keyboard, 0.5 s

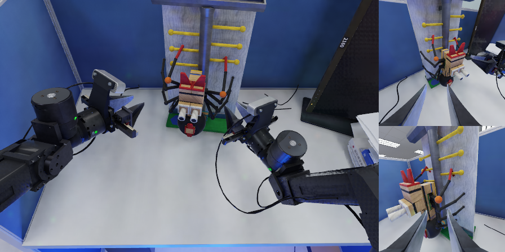R 120 483 476, -51 -15 85, 84 13 53, 36. L -122 424 432, 62 21 75, 77 0 -64, 36. Camera 703, 1 76 65, 100 -1 0

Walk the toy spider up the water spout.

R> a2 r2 w2 x1
